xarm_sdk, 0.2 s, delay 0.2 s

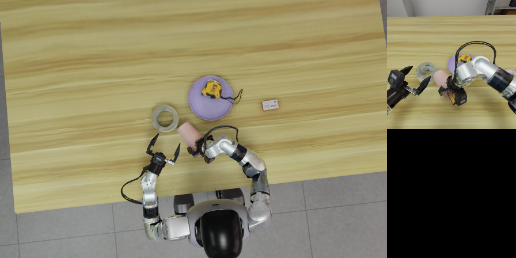R 271 40 78, 16 30 -94, 46 -86 -20, 74. L 292 149 173, 86 -50 -12, 50 86 3, 84. Camera 246 58 1412, 7 -1 -100, -10 -100 0
right.set_servo_cartesian([271.3, 39.5, 78.5, -168.0, -16.5, 24.8])
right.set_gripper_position(751)
left.set_servo_cartesian([292.1, 149.1, 173.3, 166.7, 83.0, 136.6])
left.set_gripper_position(850)

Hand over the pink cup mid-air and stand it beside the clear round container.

right.set_servo_cartesian([272.2, 35.4, 106.6, -156.2, -8.1, 7.6])
right.set_gripper_position(343)
left.set_servo_cartesian([292.2, 148.9, 173.5, 166.7, 83.1, 136.6])
